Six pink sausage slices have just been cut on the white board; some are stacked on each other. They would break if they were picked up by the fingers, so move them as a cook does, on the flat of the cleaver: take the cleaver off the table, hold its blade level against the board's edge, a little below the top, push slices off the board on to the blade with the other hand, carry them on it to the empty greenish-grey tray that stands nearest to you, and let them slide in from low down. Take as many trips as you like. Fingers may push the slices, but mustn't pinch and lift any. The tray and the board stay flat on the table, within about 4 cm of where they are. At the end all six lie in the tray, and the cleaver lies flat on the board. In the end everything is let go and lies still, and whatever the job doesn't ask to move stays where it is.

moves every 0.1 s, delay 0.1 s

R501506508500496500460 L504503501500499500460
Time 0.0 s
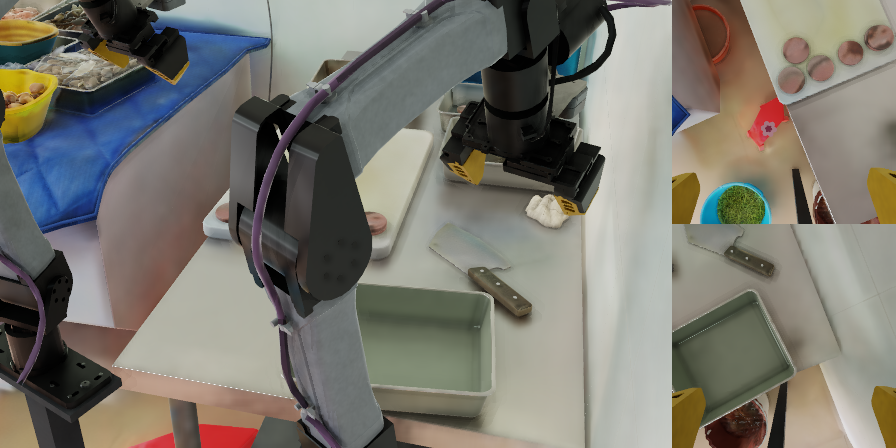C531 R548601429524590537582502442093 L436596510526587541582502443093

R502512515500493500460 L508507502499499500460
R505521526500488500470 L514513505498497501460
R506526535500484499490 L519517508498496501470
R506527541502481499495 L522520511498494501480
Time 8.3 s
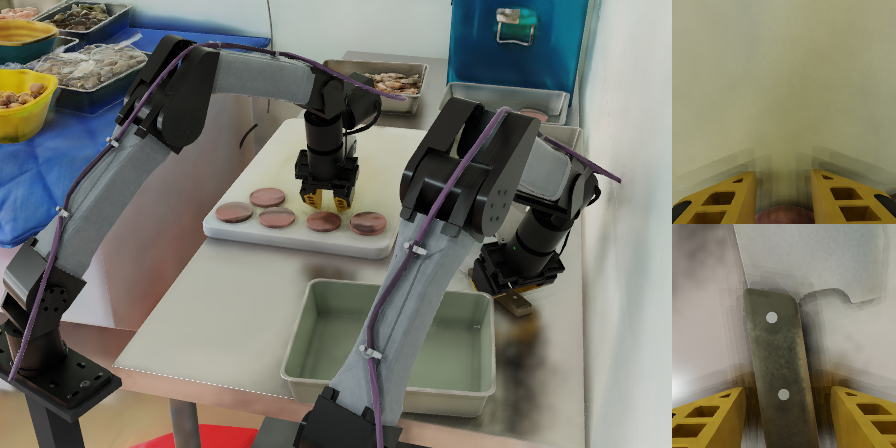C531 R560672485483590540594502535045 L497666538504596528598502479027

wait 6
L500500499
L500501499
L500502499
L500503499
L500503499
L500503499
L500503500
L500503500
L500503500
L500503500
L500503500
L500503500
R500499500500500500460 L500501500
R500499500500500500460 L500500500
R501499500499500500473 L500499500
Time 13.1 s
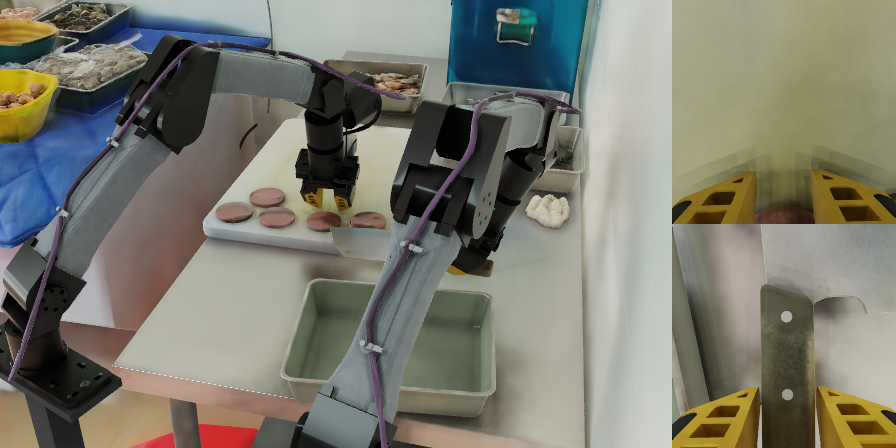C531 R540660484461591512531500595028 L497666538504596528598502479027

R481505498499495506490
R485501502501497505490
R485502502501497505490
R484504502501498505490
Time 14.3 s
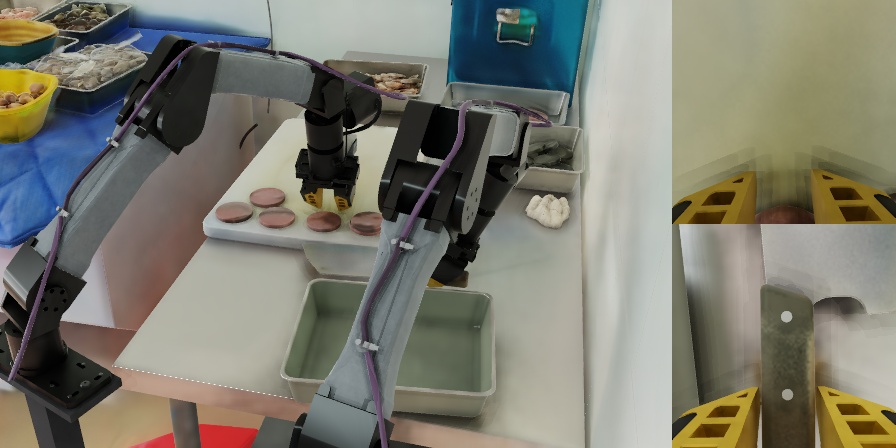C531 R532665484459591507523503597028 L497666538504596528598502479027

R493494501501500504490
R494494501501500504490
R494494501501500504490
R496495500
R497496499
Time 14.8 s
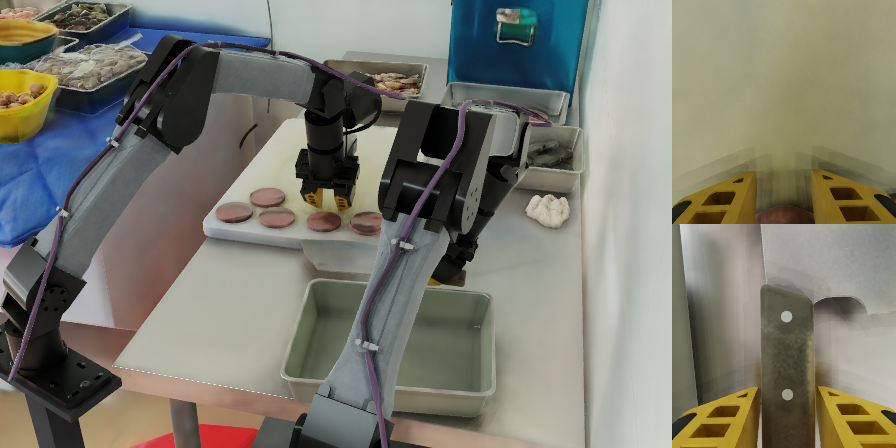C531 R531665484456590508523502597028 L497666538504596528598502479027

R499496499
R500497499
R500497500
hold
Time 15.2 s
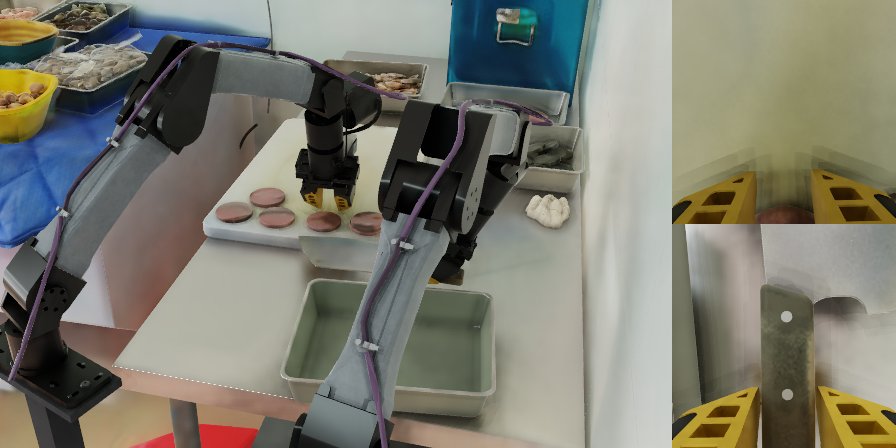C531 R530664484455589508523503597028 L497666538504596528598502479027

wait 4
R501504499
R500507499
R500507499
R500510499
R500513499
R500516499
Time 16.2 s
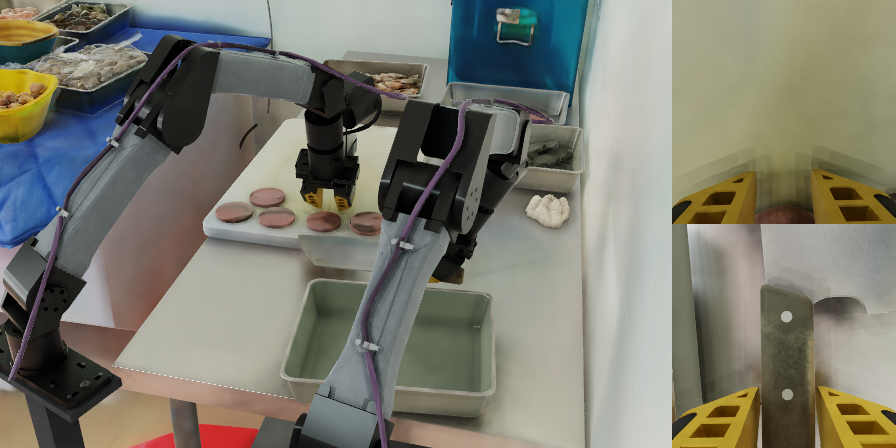C531 R530664484455589508523503597028 L497666538504596528598502479027

R501515499
R501514500
R501514501
R501514500
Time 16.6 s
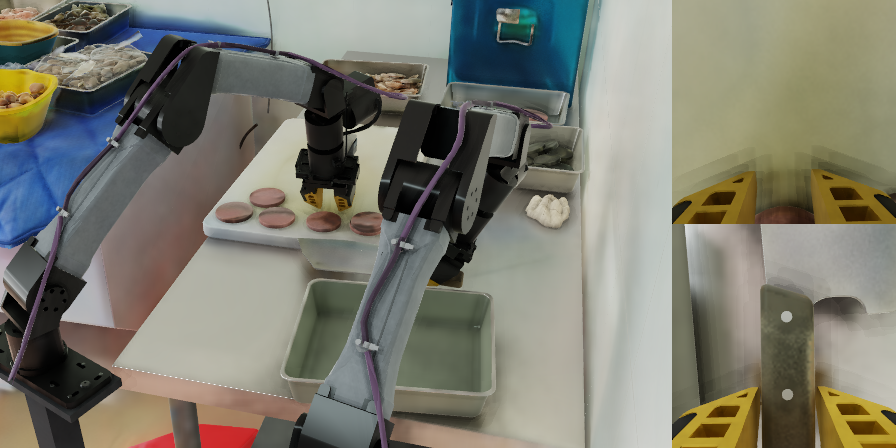C531 R530665484455589508523503597028 L497666538504596528598502479027

R500514500
R500513499
R500513499
R500513499
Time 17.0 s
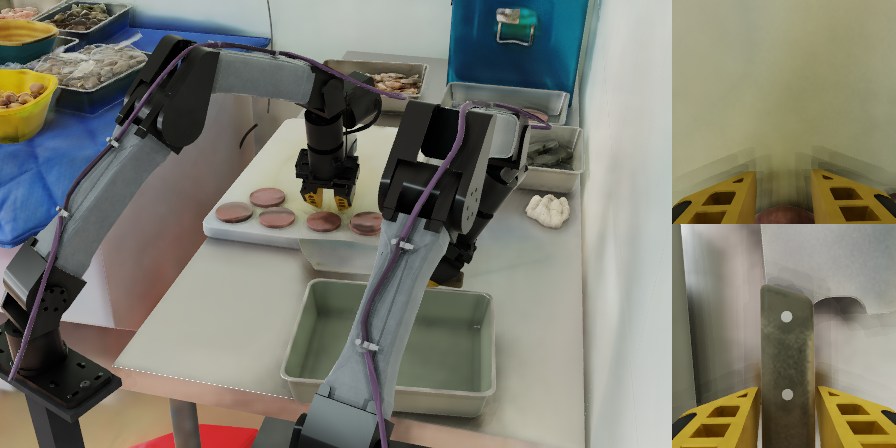C531 R530666484455589509523502597028 L497666538504596528598502479027

R500512499
R500510500
R501507500
R501505500
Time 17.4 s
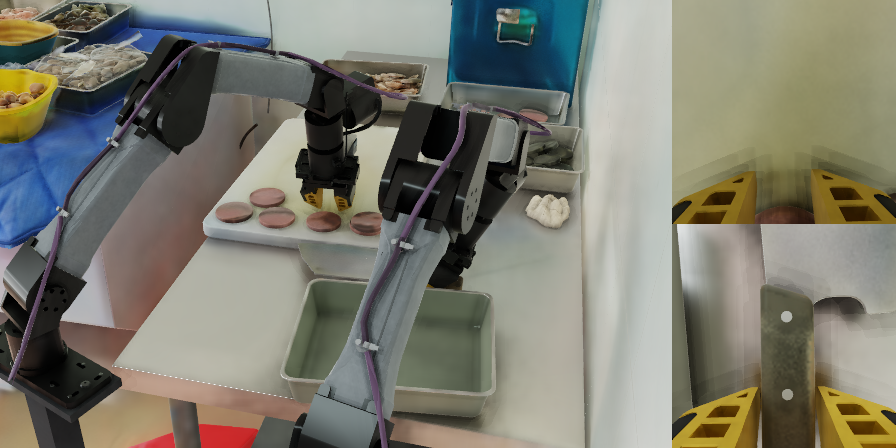C531 R530668484455589509523502597028 L497666538504596528598502479027

R500504499
R500502499
hold
hold
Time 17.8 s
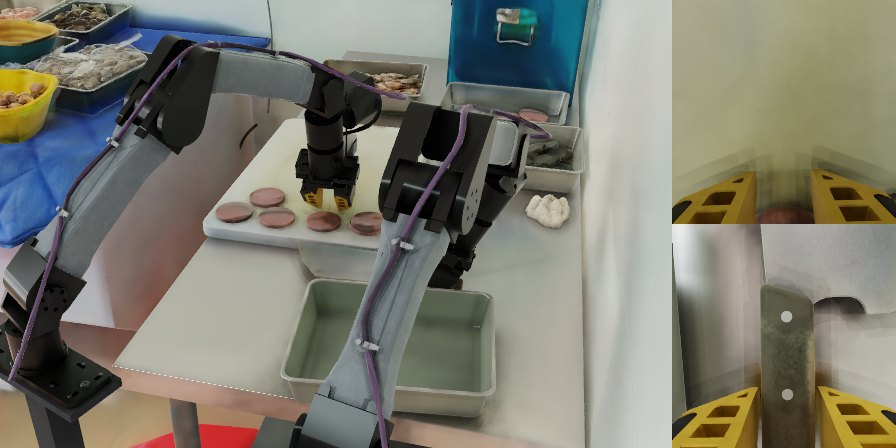C531 R530669484455589509523502597028 L497666538504596528598502479027

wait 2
L500500498
L500500496
L499500492
L498500488
L495500483498500501500
L495499479
L496498475498499500500
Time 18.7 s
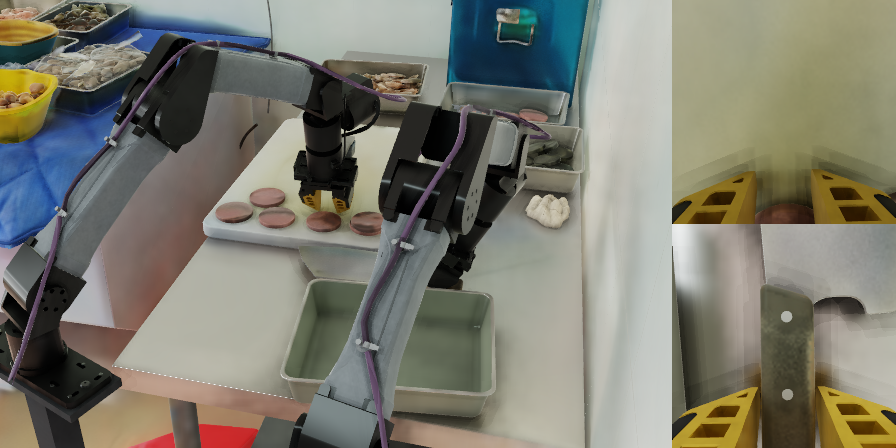C531 R530669484455589509523502597028 L496666537504596528598502479027

L496498473499498500500
L497498473
L497498474500497500500
L497498474500497499500
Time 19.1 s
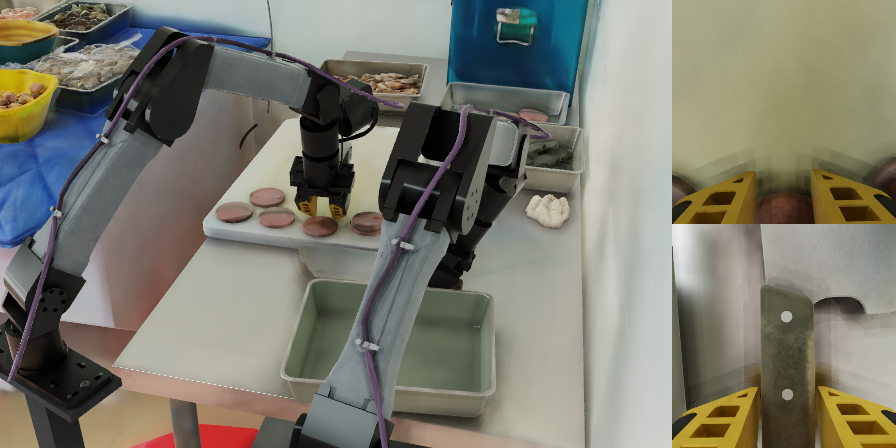C531 R530669484455589509523502597028 L495666531503596526598502480027

L497499474500496499500
L497499474500497499500
L497499475501497499500
L497498475501497500500
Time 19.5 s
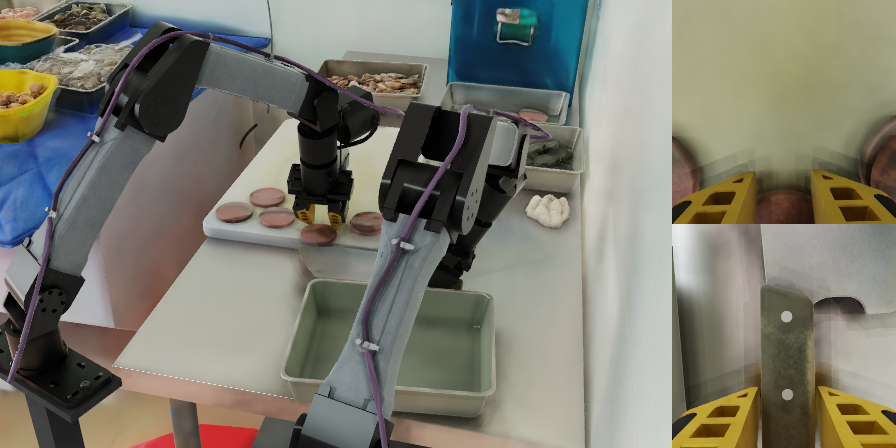C531 R530669484455589509523502597028 L494666525503597526599502483027

L496499475501496500500
L497499482501497500500
L495498483501497500500
L495498484501497500500
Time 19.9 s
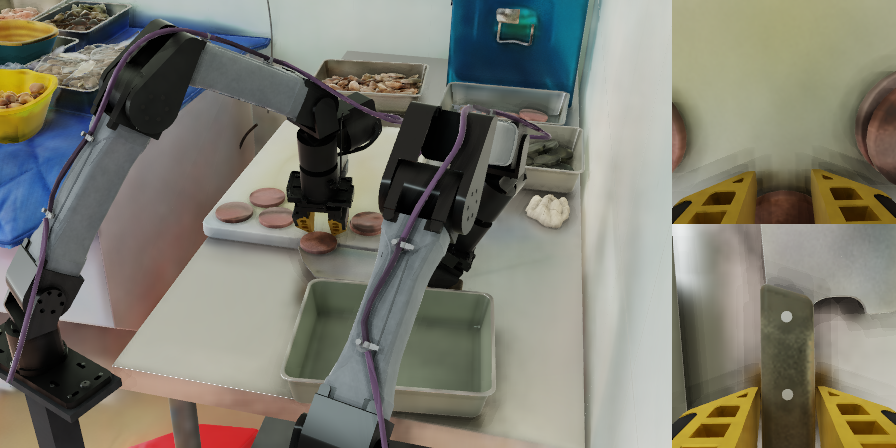C531 R530669484455589508523502597028 L494666519503597526599501485027

L495498483
L496498485
L496498487
L495498487501498501500
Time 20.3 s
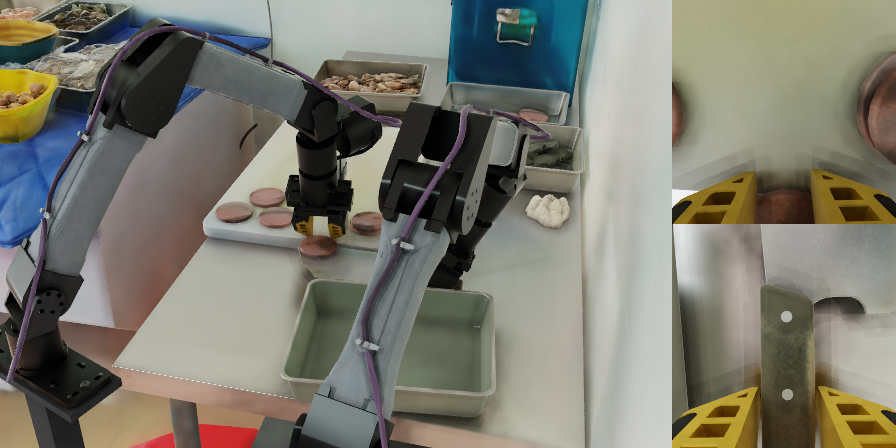C531 R530669484455589508523503597028 L494666516502597525599501487027

L495498485
L495498485
L494498486
L494498489
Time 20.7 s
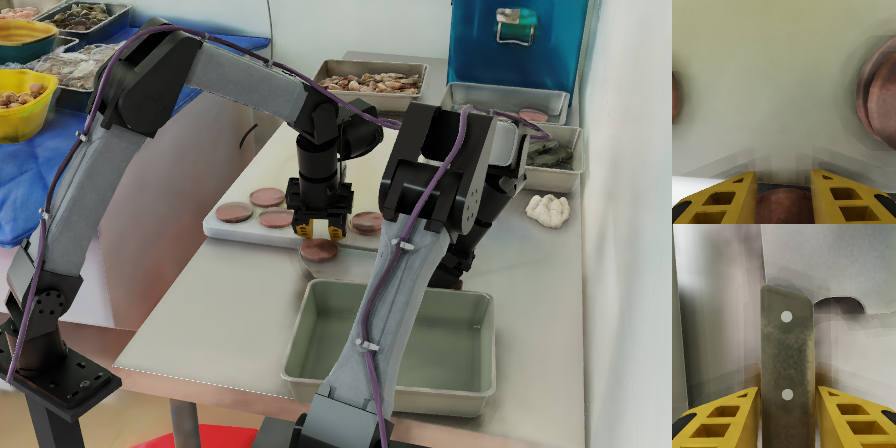C531 R530669484455589508523503597028 L494666514502597525599501488027

L494498491
L495498493
L495498493
L495498494
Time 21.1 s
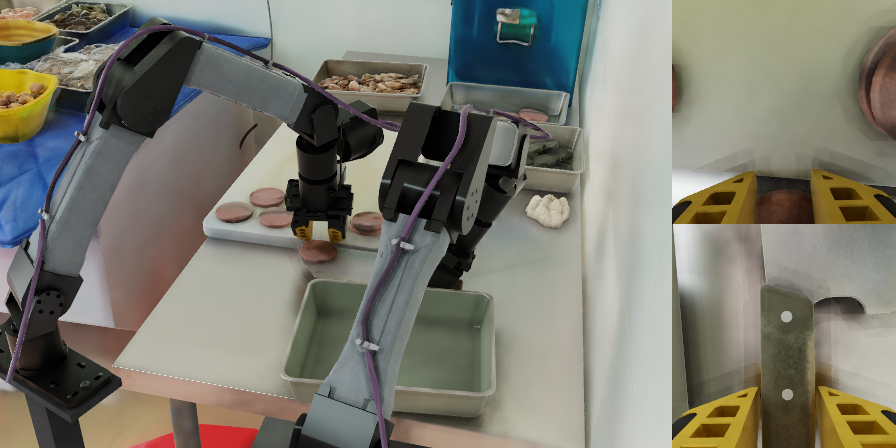C531 R530669484455589508523503597028 L493666513502597525599501489027

L495498494
L496497496
L498496499
L500495502503499499500
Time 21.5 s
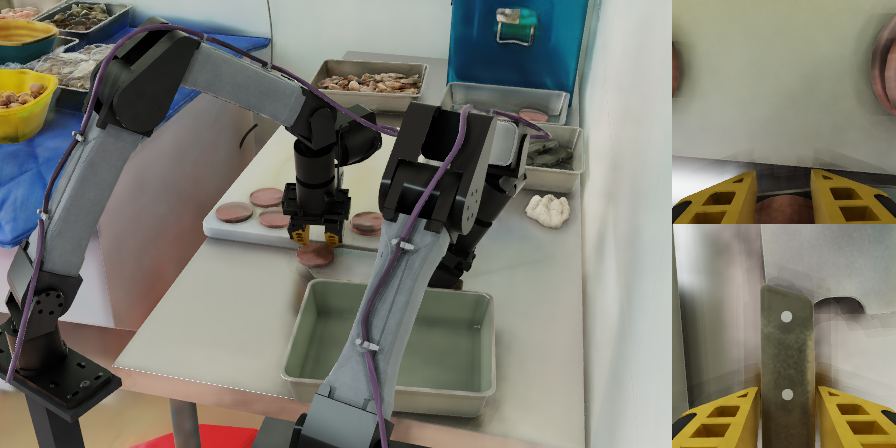C531 R530669484455589508523503597028 L492667511501597524599502488027

L501496503
L501497502
L500499502
hold
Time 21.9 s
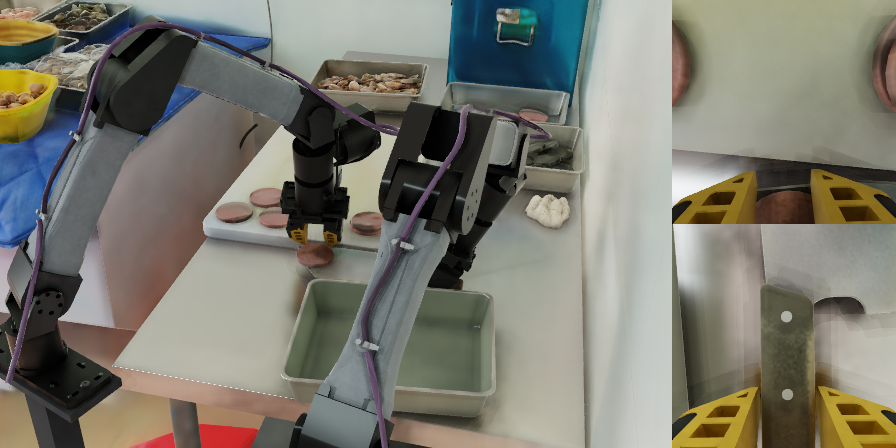C531 R530668484455589508523503597028 L491666511500597526599503489027

hold
L502499501
hold
hold
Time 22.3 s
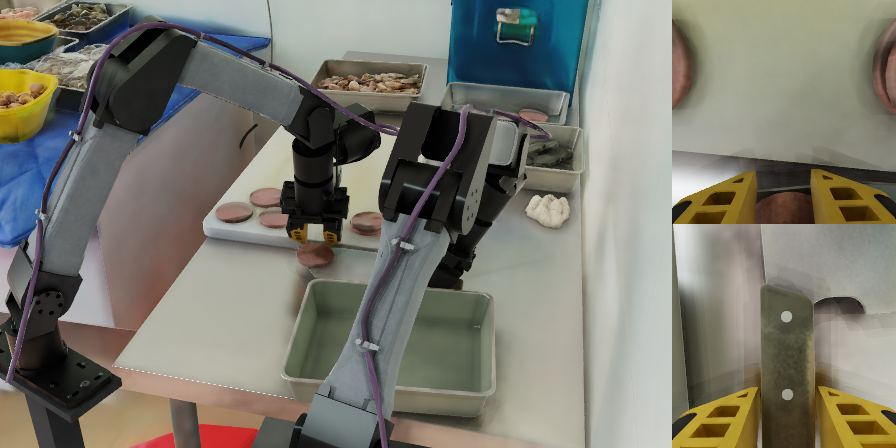C531 R530668484455589508523503597028 L492666511500596526599503489027

hold
L501495502
L501490503
L504484507
L507479512502501499500
L513478521504503499500
L513484524505505501500
R500501501 L516491530506507503500
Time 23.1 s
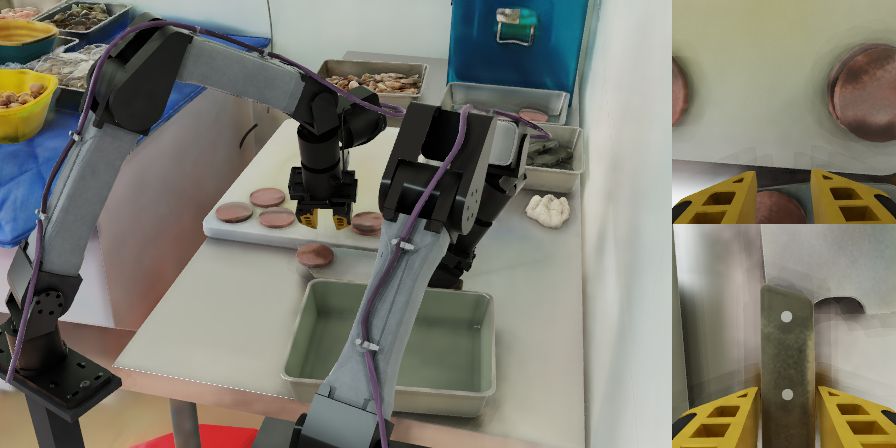C531 R530668484455589508523503597028 L497659515506595531599497489027

R500501502500501500490 L518501534506508505500
R500501502 L509514526502507507500
R500502502 L508522523501506508500
R500502503 L511522523502507508500
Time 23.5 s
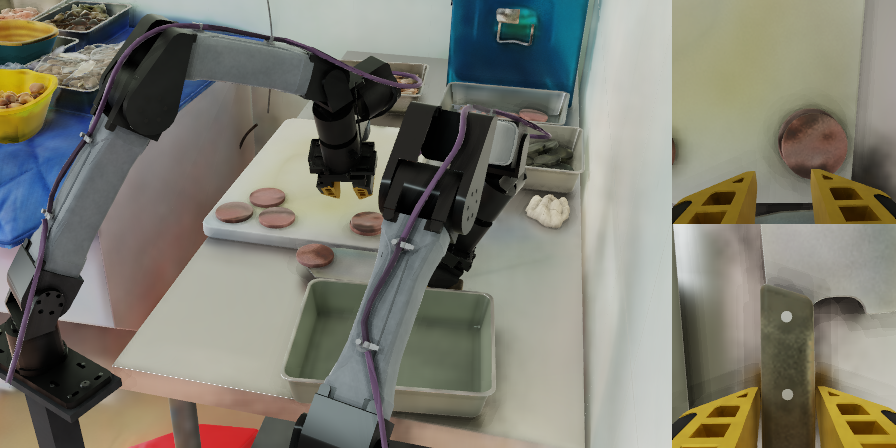C531 R530669484455589508523503597028 L504652524511591539598495482027

R500503503501502500490 L519520526503507507500
R499503504 L520521526503507506500
R499502503 L516523522502506507500
R498502501 L512525519501505507500
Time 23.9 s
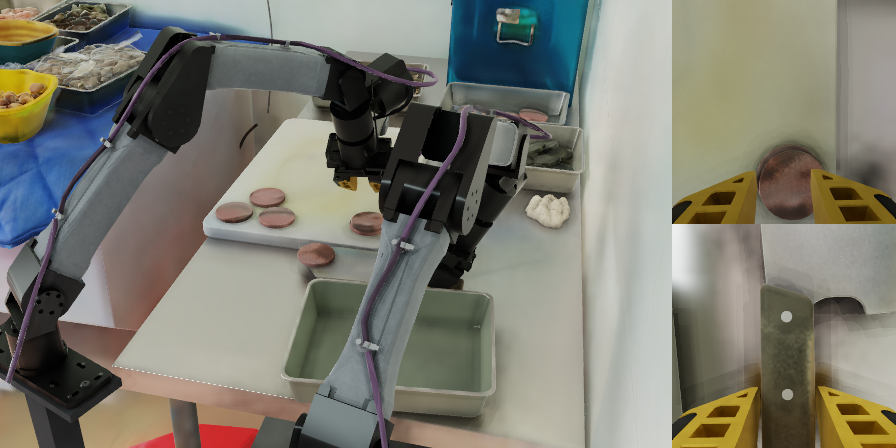C531 R531669485456589509524502597028 L512652530514589544597495478027

R498502499 L509527517501505508500
R497502499 L507529515500505507500
R497502499 L502529510499504508500
R497501499 L498533507498503508500
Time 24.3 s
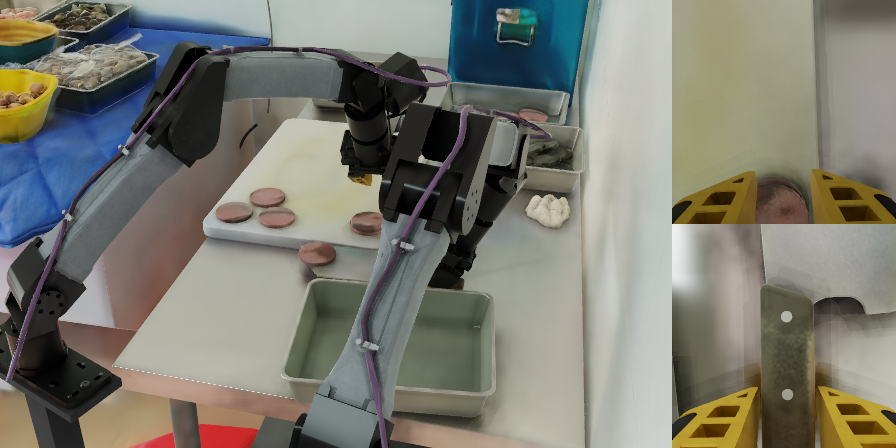C531 R531669485456589510524501597028 L518653535516587547597496474027

R497501498 L496535506498502507500
R497501498 L496535505498502507500
R498501498 L497534505498502506500
L497537505498502506500
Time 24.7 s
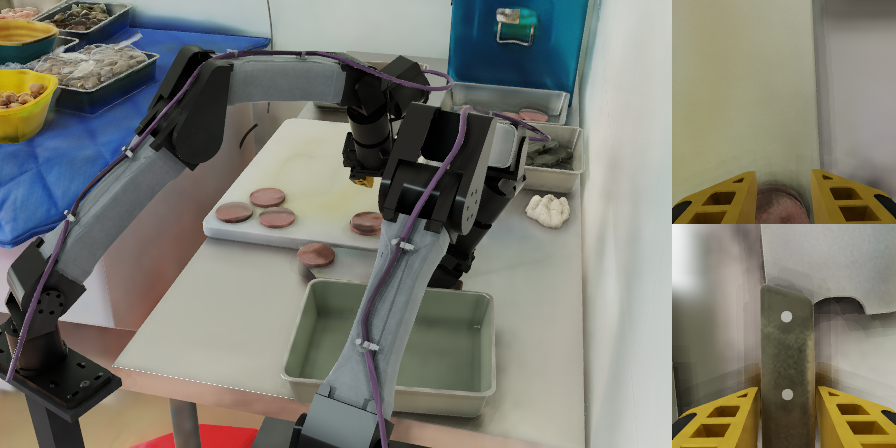C531 R530670485455589509524502597028 L518654535515587547596498473027

R500498500 L497540505498502506500
R500497501 L497542505498501506500
R500497501 L496542505498501506500
R501497501 L497541504498501505500
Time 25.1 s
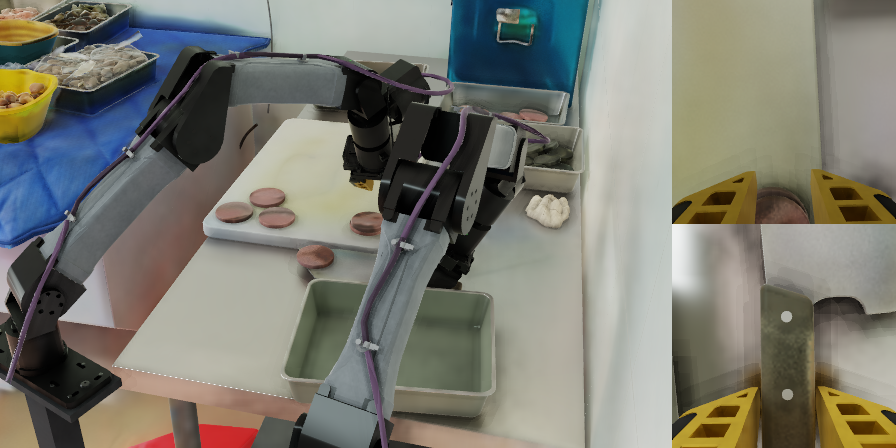C531 R530670485455589509524502597028 L518656536515587547596498473027

R501497500 L497538504498501505500
R501497500 L497534504498501505500
R501498501 L498531505498501505500
R501498500 L497531505498501505500
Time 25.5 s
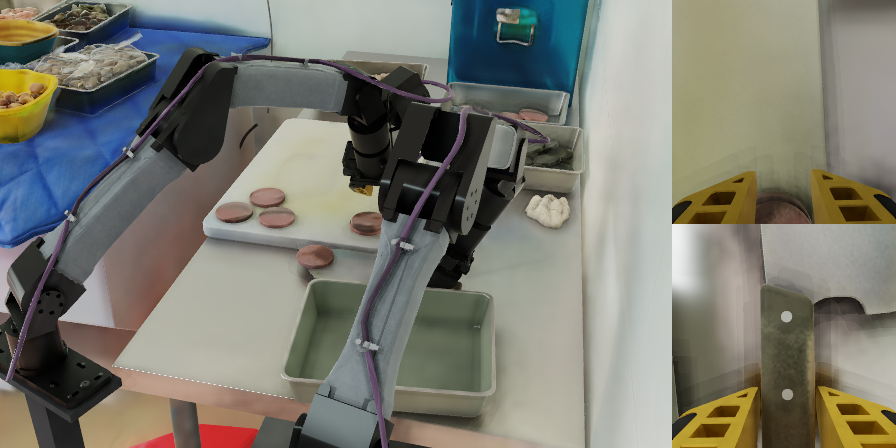C531 R530670485455589509524502597028 L518658536515587547596498473027

R501498500 L497531504498502505500
R500498500 L498529504498502504500
R500498500 L497526504498501504500
R501498501 L497519503498501503500
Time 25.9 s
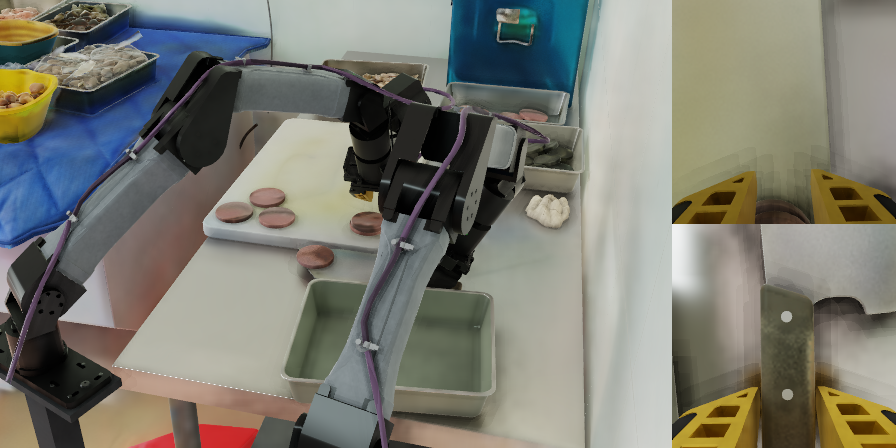C531 R530670485455589509524502597028 L518663536513588546596501472027

R500498500 L497509503
R500498500 L500500502
R500498500
R501498500 L501498499
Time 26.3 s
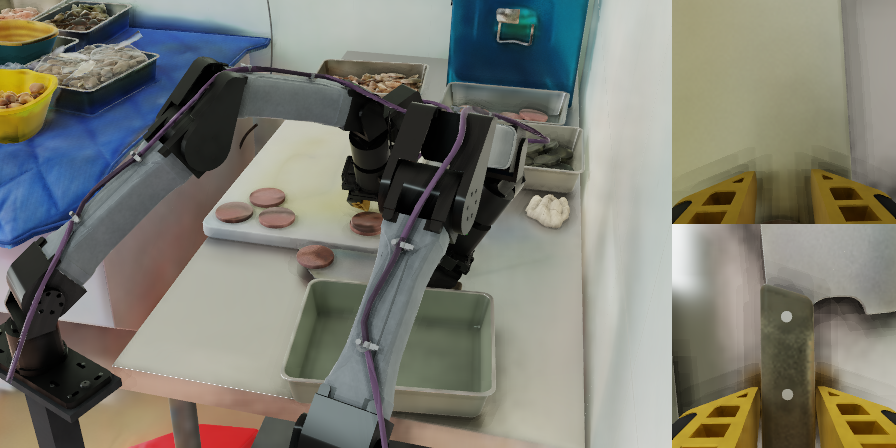C531 R530670485455589509524502597028 L517666537511588546596502472027

L502499499
L502499499
L502498499
L502499499
L502499499
L502499499
L502499499
L502499499
L502499499
L501499499
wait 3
L500498498
L500498496
L498498493499499500500
L496499490
L494499486498499501500
L492499482497499501500
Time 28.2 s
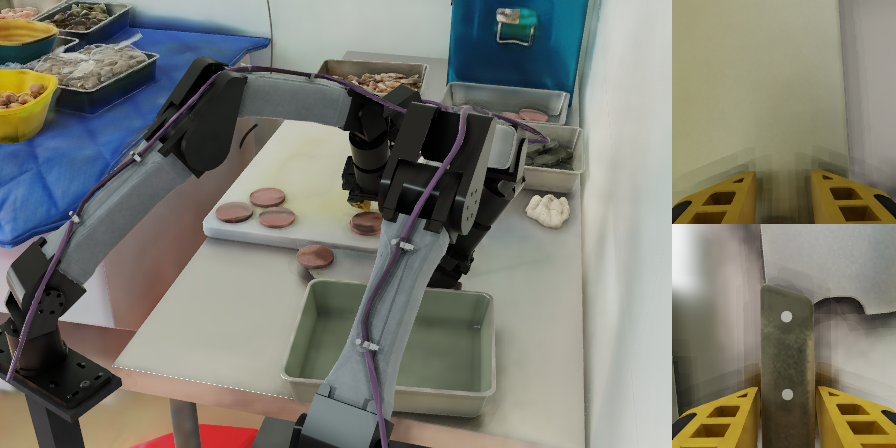C531 R530670485455589509524502597028 L517666537512588545596501472027

L491499478496499502500
L490499474495500503500
L489499471494500504500
L487499470492499504500
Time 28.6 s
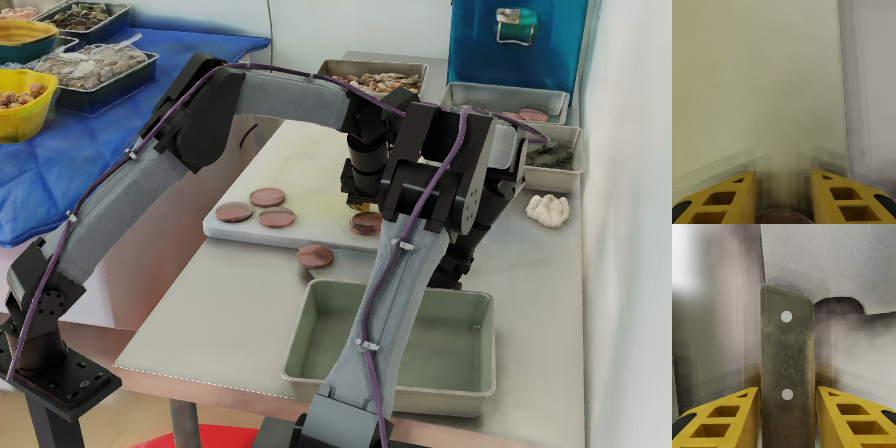C531 R530670485455589509524502597028 L517666534512588545596501472027

L486499468491499505500
L485499465490499505500
L483499462488499506500
L481499459487499506500
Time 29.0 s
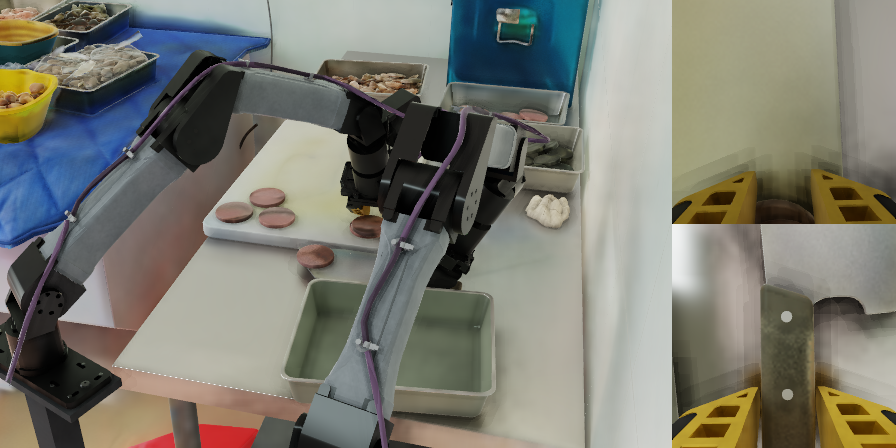C531 R530670485455589509524502597028 L517666531512589543596500473027

L480499459487499507500
L478499459487499507500
L478499460487499507500
L477499460487499507500
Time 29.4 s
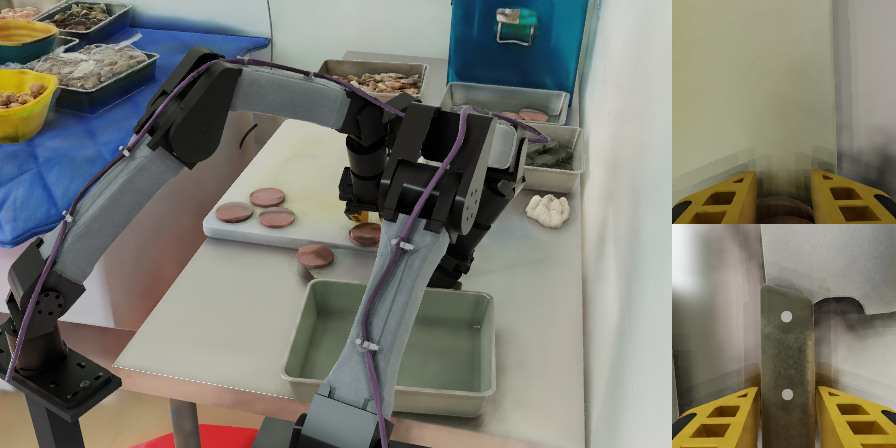C531 R530670485455589509524502597028 L516666525511592537596499473027

L477499461488499507500
L478499463490499507500
L478499465491499507500
L480498471493499506500
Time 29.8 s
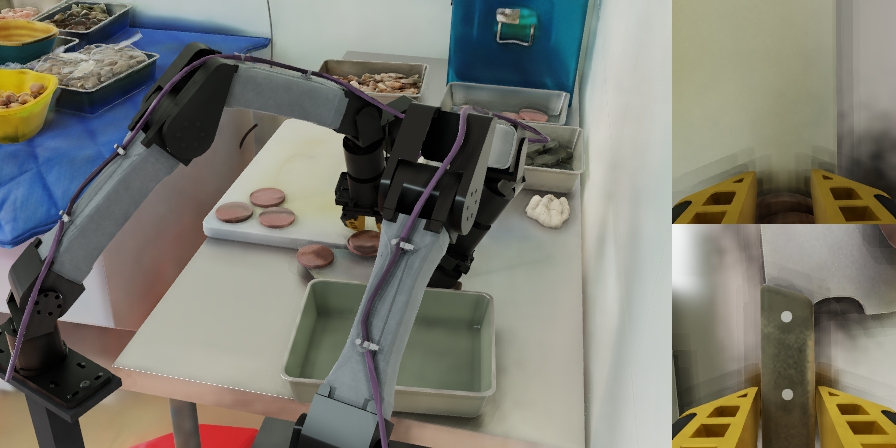C531 R530670485455589509524502597028 L514666519510594532596499473027

L480498474494498506500
L481498475494498506500
L481498475495498505500
L481498476495499505500
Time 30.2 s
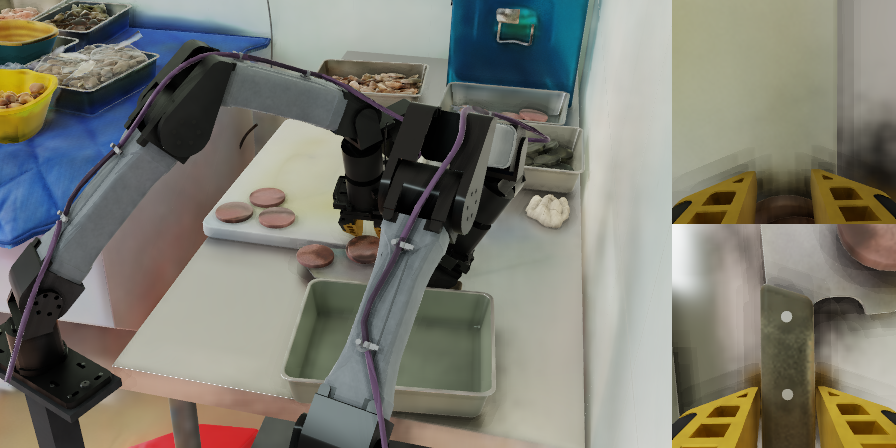C531 R530670485455589509524502597028 L513666515510595531596499473027

L482498477495499505500
L484498480496499505500
L485498481496499505500
L485498482496499505500
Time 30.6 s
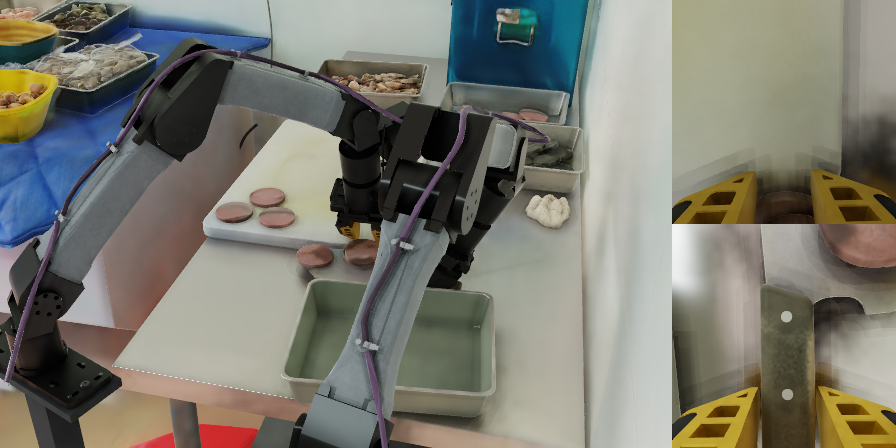C531 R530670485455589509524503597028 L512666513509595530596499474027

L485498482496499505500
L485498482496499505500
L485498482496500505500
L488498484496500504500
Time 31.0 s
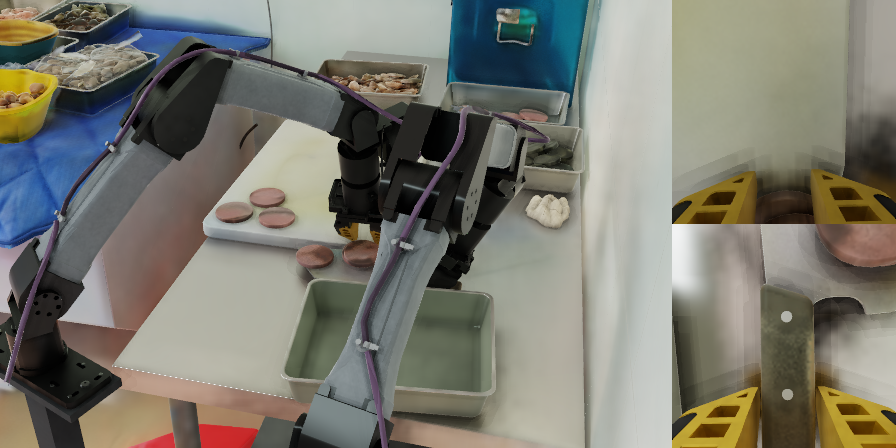C531 R530670484455589508524503597028 L510666512508595529597500475027

R500500502 L491498487497501503500
R500500502 L494498490498501502500
R501500502 L495498491498501502500
R500500502 L496497496
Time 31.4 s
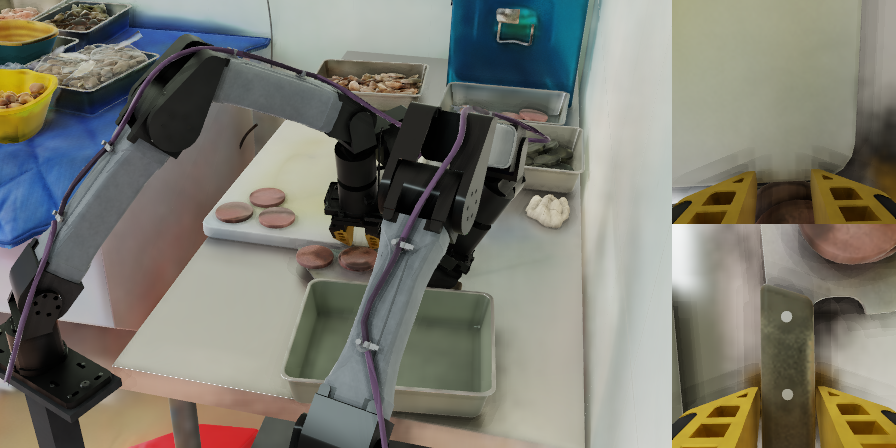C531 R530670484455589508524503597028 L509666509506596527596502474027

R500500502 L497497500
R500500502 L498496501
R500500502 L498497502
R500500502 L499497503
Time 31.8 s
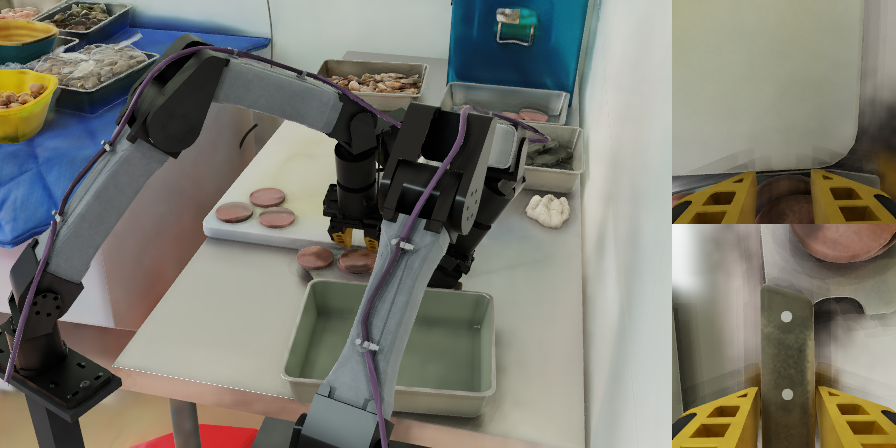C531 R530670484455589508524503597028 L509666508505596526596502473027

R500500502 L500497503
L500497504
L501497504
L501497504
